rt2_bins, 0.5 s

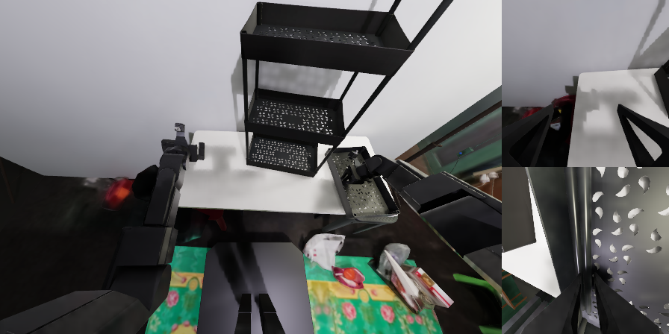R 519 -396 23, -2 37 -93, 5 -93 -38, 19. L 615 278 176, 85 10 -52, 2 -99 -16, 99. Base. Camera 218 26 685, 50 0 -87, 0 -100 0

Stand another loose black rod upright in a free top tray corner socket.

0 131 127 126 100 128 125 208 128 128 128 128 128 128 3 128 128 128
